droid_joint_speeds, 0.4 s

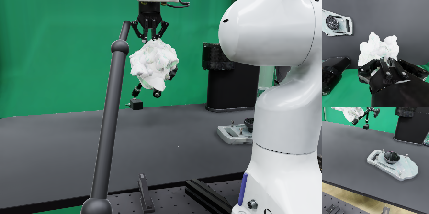R joints -14 12 29 -105 -6 117 17, 598 132 307, 1 -1 -100, 2 100 -1, 14. Camera -428 332 380, 94 -22 -27, -23 -97 2

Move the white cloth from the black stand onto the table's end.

[-0.03, 0.00, 0.03, 0.00, -0.01, 0.00, 0.00, 1.00]
